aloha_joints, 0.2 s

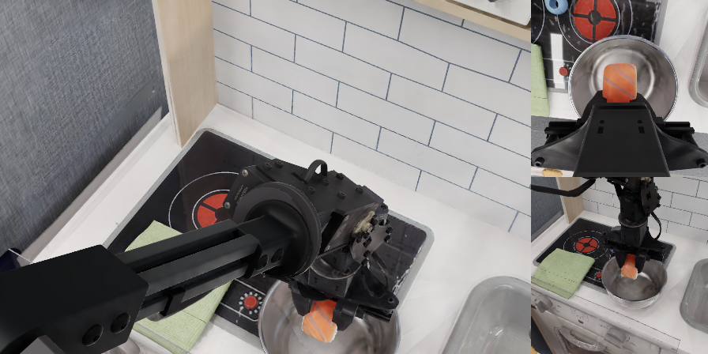R joints -9 -1 38 5 49 -20, 257 -27 84, 6 2 -100, 14 -99 -1, 22. Camera 2 -130 616, 51 32 -80, 53 -85 0
[-0.158, -0.025, 0.666, 0.081, 0.852, -0.347, 0.39]

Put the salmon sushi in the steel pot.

[-0.178, -0.033, 0.670, 0.076, 0.862, -0.352, 0.20]
